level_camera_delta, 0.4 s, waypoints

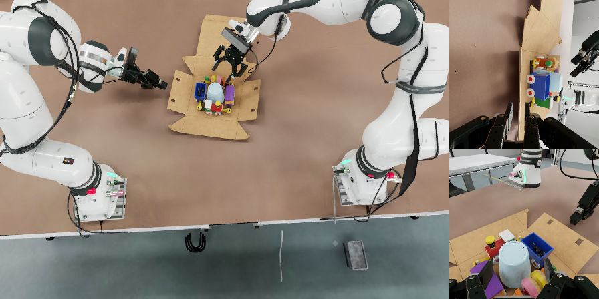R -32 1024 651, -59 56 -58, -72 -3 70, 76. L -278 1078 638, 88 47 -12, 46 -89 -7, 21. Camera 1139, -1 95 31, 100 1 0

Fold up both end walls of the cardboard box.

R508489489498500497501 L500500500500501500499
